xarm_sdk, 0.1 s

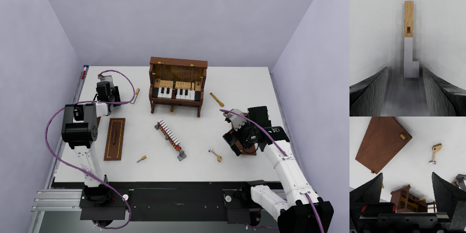R 215 -268 147, 44 21 -87, -64 76 -14, 93. L 508 352 20, 79 14 -60, 17 -98 0, 48. Camera -159 19 971, 51 -1 -86, 1 -100 1
right.set_servo_cartesian([214.5, -267.8, 146.6, -170.7, 27.7, -135.6])
right.set_gripper_position(850)
left.set_servo_cartesian([508.4, 351.7, 19.8, -180.0, -53.4, 10.0])
left.set_gripper_position(437)

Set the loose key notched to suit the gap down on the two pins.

left.set_servo_cartesian([513.4, 346.1, 22.5, -180.6, -55.2, 10.5])
left.set_gripper_position(431)
